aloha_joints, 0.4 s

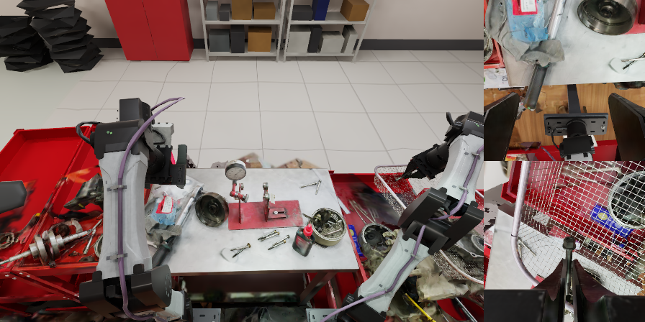R joints -38 128 139 -82 -8 31, 390 -481 206, 34 -9 -94, -88 -40 -27, 5. L joints 10 86 109 -88 6 10, 276 268 310, 44 -2 -90, -2 -100 1, 87. Camera -93 64 829, 65 0 -76, 0 -100 0
[0.177, 1.507, 1.907, -1.528, 0.098, 0.169, 1.00, -0.661, 2.240, 2.430, -1.428, -0.131, 0.537, 0.06]

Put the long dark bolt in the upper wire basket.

[0.177, 1.507, 1.907, -1.528, 0.098, 0.169, 1.00, -0.699, 2.202, 2.193, -1.300, -0.097, 0.567, 0.00]
